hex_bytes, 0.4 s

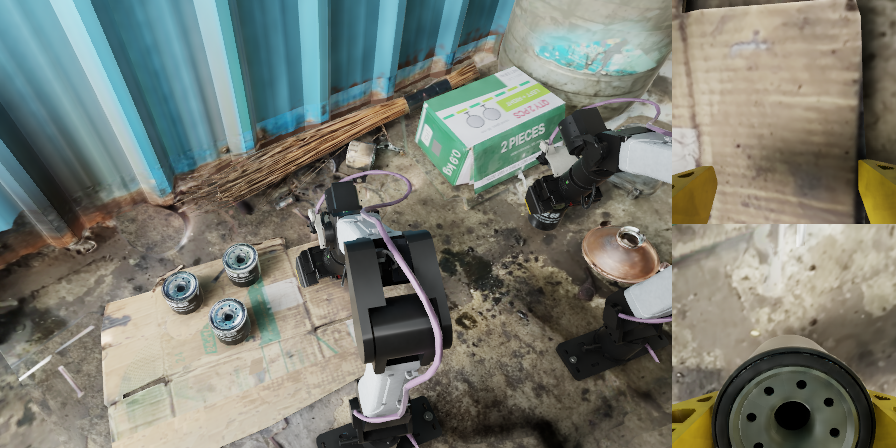R 448 774 622, -3 96 29, 98 -3 22, 66. L -16 817 483, -25 94 24, 92 16 35, 74. Camera 842, 0 81 59, 100 0 0

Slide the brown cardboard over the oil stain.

7D27F68868077FA80400E83884F77899E80B891390
